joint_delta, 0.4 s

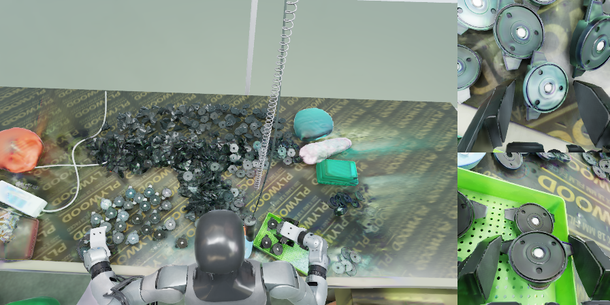R joints -1 -32 -16 12 -5 -24 63, 235 -215 39, 57 61 -56, 82 -47 32, 62. L joints 5 69 18 25 -46 48 -25, 169 447 15, 40 14 -91, 23 -97 -5, 54. Camera -143 1 1114, 57 -2 -82, -2 -100 1

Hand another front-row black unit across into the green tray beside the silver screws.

R498501501503498496498459 L490494486516509488491501
